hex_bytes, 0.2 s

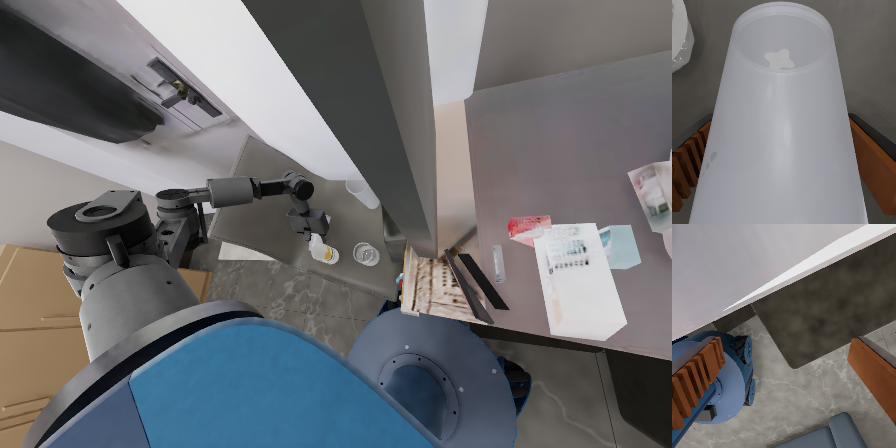R 527 337 -163, 7 99 10, 82 0 -57, 68. L -448 759 247, -19 90 -40, -97 -11 21, 61. Base. Head 42 79. Camera 790, -41 85 34, 90 43 0

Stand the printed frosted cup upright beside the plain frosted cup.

8008008008008008000008008008008008008002C6800800800800800
